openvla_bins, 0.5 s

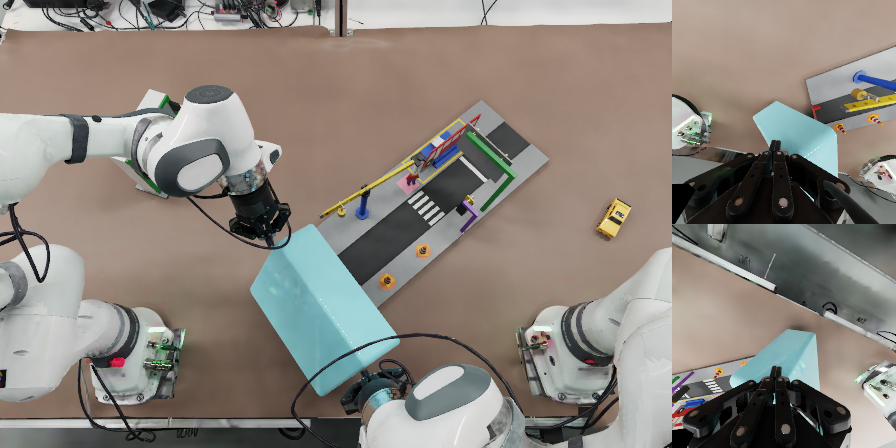R 58 293 764, -12 4 99, -90 42 -12, 0. L -141 36 852, 12 65 75, 95 -30 10, 0. Camera 1045, -1 -34 -94

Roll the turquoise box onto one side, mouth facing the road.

130 132 144 127 128 129 0 130 132 144 128 128 128 1
